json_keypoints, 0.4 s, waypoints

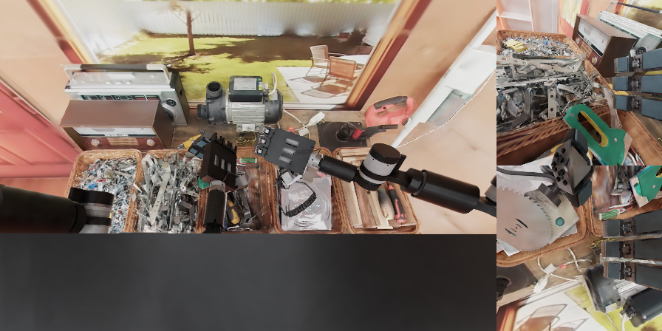R 434 -107 150, 41 -27 -87, -84 -48 -24, 45, tips -111 -63 133, -111 -114 133, -87 -133 133, -64 -153 126. L 384 128 130, -8 63 -77, 85 45 28, 75, tips -112 56 137, -129 138 136, -106 159 136, -81 178 128. Base. Head 0 63. Camera 42 0 864, 45 -1 -89, 0 -100 1
{"right": {"points": [384.7, -74.7, 254.2, 461.0, -91.3, 157.5, 406.0, -122.8, 141.5], "thumb": [-110.9, -62.7, 132.7], "index": [-110.8, -114.1, 132.6], "middle": [-86.9, -133.5, 132.7], "ring": [-64.3, -153.5, 126.0]}, "left": {"points": [392.8, 51.6, 222.4, 423.8, 148.9, 143.6, 343.6, 106.8, 116.8], "thumb": [-112.2, 56.1, 137.2], "index": [-129.2, 137.8, 135.7], "middle": [-105.8, 159.5, 135.8], "ring": [-81.3, 178.5, 128.0]}, "base": [0.0, 0.0, 0.000], "head": [0.001, 1.100]}

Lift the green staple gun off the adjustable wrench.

{"right": {"points": [384.5, -74.7, 254.3, 460.6, -91.3, 157.5, 406.2, -122.5, 141.7], "thumb": [-110.8, -62.8, 132.6], "index": [-110.5, -113.7, 132.5], "ring": [-64.0, -153.0, 125.9]}, "left": {"points": [399.0, 59.2, 171.3, 431.3, 153.2, 89.3, 350.6, 112.1, 64.2], "thumb": [-111.8, 56.6, 137.0], "index": [-128.8, 137.4, 135.6], "middle": [-105.6, 159.1, 134.9], "ring": [-81.1, 178.1, 127.9]}}
